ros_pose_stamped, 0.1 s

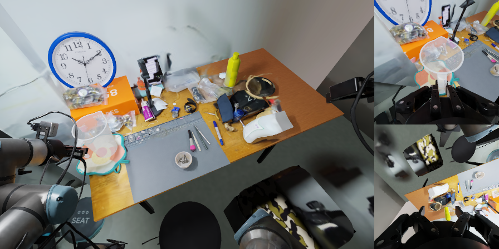R 375 -364 439, 48 -1 -88, -2 100 -2, 88. L 360 406 162, 48 -12 -87, -18 -98 3, 20. Camera 71 -4 750, 58 3 -82, 4 -100 -2
right_pose: {position: {x: 0.3747, y: -0.3642, z: 0.4387}, orientation: {x: -0.014, y: 0.969, z: -0.009, w: 0.247}}
right_gripper: {position: 0.0876}
left_pose: {position: {x: 0.3603, y: 0.4062, z: 0.1618}, orientation: {x: 0.963, y: -0.085, z: 0.254, w: 0.039}}
left_gripper: {position: 0.0196}

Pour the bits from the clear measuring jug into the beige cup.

left_pose: {position: {x: 0.3474, y: 0.4227, z: 0.1574}, orientation: {x: 0.958, y: -0.085, z: 0.274, w: 0.023}}
left_gripper: {position: 0.0000}
